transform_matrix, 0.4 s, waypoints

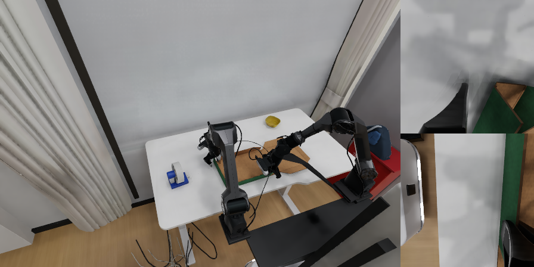R 207 13 40, 5 14 -99, 100 5 6, 3. L 388 235 21, 5 -19 -98, 38 -90 19, 86. Camera -323 530 961, 70 -20 -69, -28 -96 -1
right matrix: -0.057 0.997 0.051 0.207 0.988 0.049 0.144 0.013 0.142 0.059 -0.988 0.040; gripper: 0.003
left matrix: 0.923 0.381 0.055 0.388 0.384 -0.904 -0.188 0.235 -0.022 0.194 -0.981 0.021; gripper: 0.086

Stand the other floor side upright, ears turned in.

right matrix: -0.041 0.999 0.036 0.203 0.992 0.037 0.119 0.006 0.117 0.040 -0.992 0.033; gripper: 0.000
left matrix: 0.902 0.427 0.058 0.389 0.430 -0.887 -0.170 0.211 -0.021 0.178 -0.984 0.028
